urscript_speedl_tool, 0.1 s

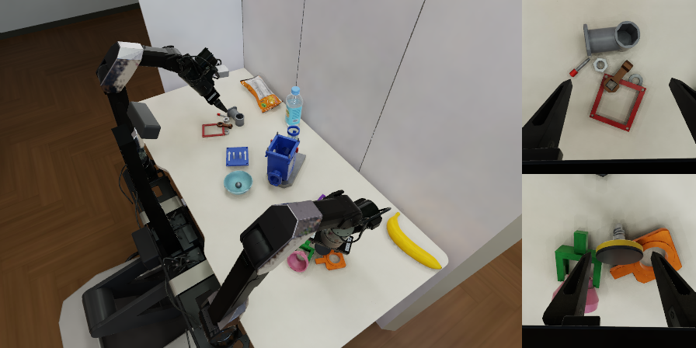R 180 787 392, -1 97 23, 93 9 -35, 62. L -153 709 933, 47 85 25, 48 0 -88, 98. Camera 831, 0 77 64, 100 0 0

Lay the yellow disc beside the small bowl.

speedl(in_tool([-0.004, -0.003, 0.024, 0.00, 0.00, 0.00]), a=5) # right
rq_move(92) # right
speedl(in_tool([0.000, 0.000, 0.000, 0.00, 0.00, 0.00]), a=5) # left
rq_move(0) # left
